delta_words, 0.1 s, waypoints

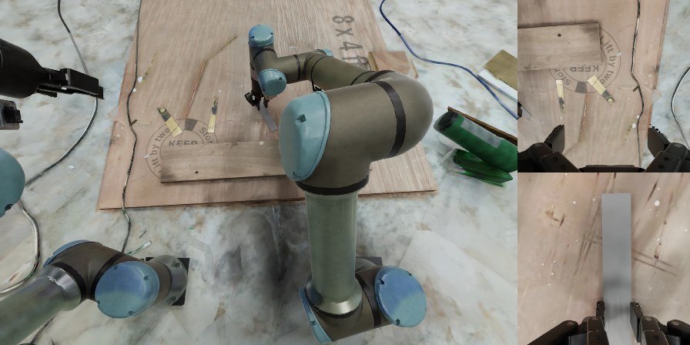R 7 762 593, 0 100 0, -91 0 -42, 29. L -366 357 311, -2 89 45, -100 -3 2, 88. Camera 775, -1 93 36, 100 1 0

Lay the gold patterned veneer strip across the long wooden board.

R up 9 tipaway 0 close 29
